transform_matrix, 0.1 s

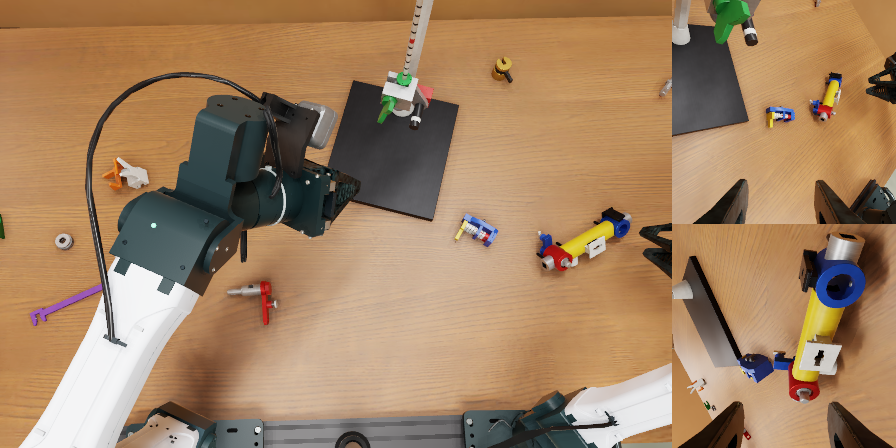R 265 -436 114, 48 58 -66, -54 -40 -74, 43. L 287 26 322, 36 -70 -61, -53 -70 49, 34. Camera 34 43 928, 32 -1 -95, -3 -100 0
right matrix: 0.697 -0.537 0.475 0.265 -0.707 -0.403 0.581 -0.436 -0.121 -0.741 -0.661 0.114; gripper: 0.043
left matrix: 0.770 -0.526 0.360 0.287 -0.146 -0.695 -0.704 0.026 0.621 0.490 -0.612 0.322; gripper: 0.034

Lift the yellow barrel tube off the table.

right matrix: 0.637 -0.577 0.511 0.270 -0.750 -0.314 0.582 -0.444 -0.175 -0.754 -0.633 0.112; gripper: 0.042
left matrix: 0.770 -0.527 0.360 0.287 -0.146 -0.695 -0.704 0.026 0.621 0.490 -0.612 0.322
